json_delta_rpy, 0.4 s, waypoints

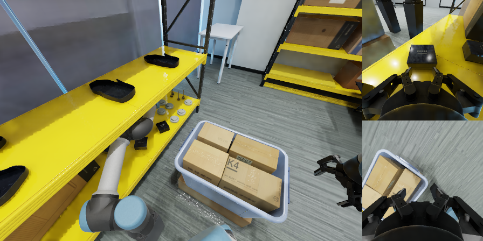R 363 -341 12, 1 1 -100, -81 -59 -1, 85. L 506 700 -489, -65 -45 -61, -57 82 0, 60. Camera -18 5 487, 62 34 -71, 49 -87 1

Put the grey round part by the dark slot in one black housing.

{"right": {"position": {"x": 0.0, "y": 0.0, "z": -0.1}}, "left": {"position": {"x": -10.8, "y": -7.3, "z": -21.5}, "rotation": {"roll": -0.6, "pitch": 0.9, "yaw": 0.0}}}
